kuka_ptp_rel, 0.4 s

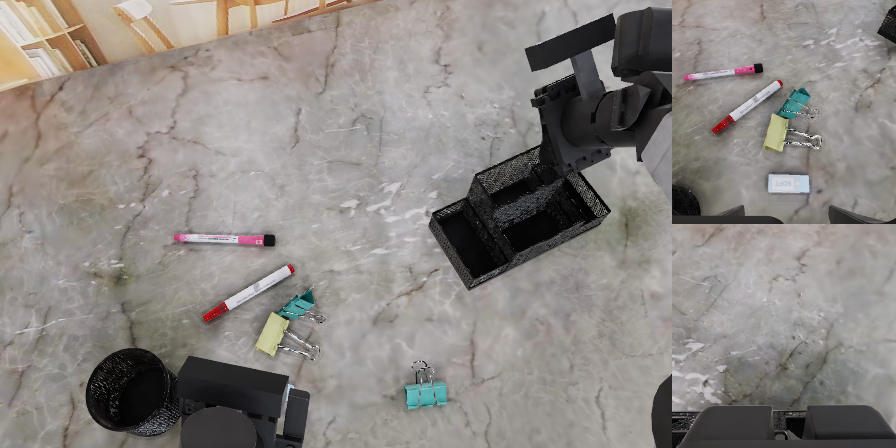R joints -20 113 100 -46 -16 -27, 447 -360 130, 57 8 -82, 18 -98 2, 0. L joints -34 66 31 -5 -6 -5, 259 60 69, 69 -35 -63, -45 -89 -1, 74. Camera 147 1 742, 42 -12 -90, -27 -96 0

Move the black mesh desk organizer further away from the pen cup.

R: PTP_REL {A1 -0.61, A2 0.50, A3 -5.44, A4 5.49, A5 -0.41, A6 -1.14}
R: GRIP(0.0)
L: PTP_REL {A1 -0.32, A2 -0.71, A3 0.64, A4 -0.25, A5 -0.63, A6 -0.57}
